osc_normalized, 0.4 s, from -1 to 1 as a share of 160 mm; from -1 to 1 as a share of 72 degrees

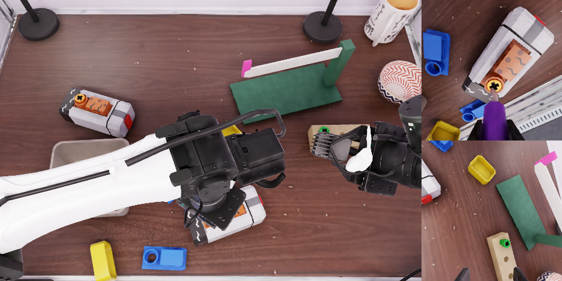R 227 -221 210, 50 40 -77, 86 -22 45, 41. L 146 1 146, 1 -3 -100, -55 -83 2, 22. Camera 3 0 723, 43 0 -90, 0 -100 0

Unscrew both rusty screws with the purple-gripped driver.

[0.000, 0.000, 0.000, 0.000, 0.000, 0.000, 0.13, 0.000, 0.000, 0.000, 0.008, -0.027, -0.672, 1.00]
